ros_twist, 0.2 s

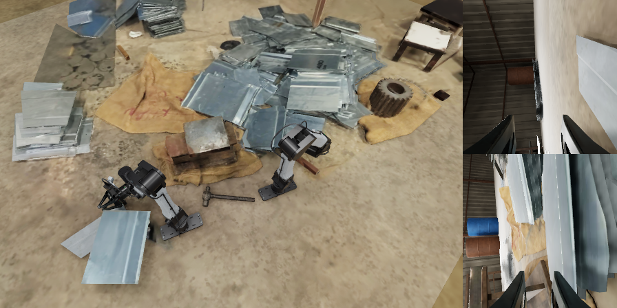R 195 -402 144, 90 31 -31, -26 -19 -95, 23. L 179 561 122, -32 94 -8, 0 -8 -100, 36. Camera -468 202 1233, 52 -22 -83, -38 -92 0

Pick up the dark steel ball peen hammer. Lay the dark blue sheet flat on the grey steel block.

right_twist: {linear: {x: 0.001, y: 0.000, z: 0.003}, angular: {x: 0.00, y: -0.02, z: 0.00}}
right_gripper: {position: 0.024}
left_twist: {linear: {x: -0.001, y: 0.000, z: -0.003}, angular: {x: 0.00, y: 0.00, z: 0.00}}
left_gripper: {position: 0.036}
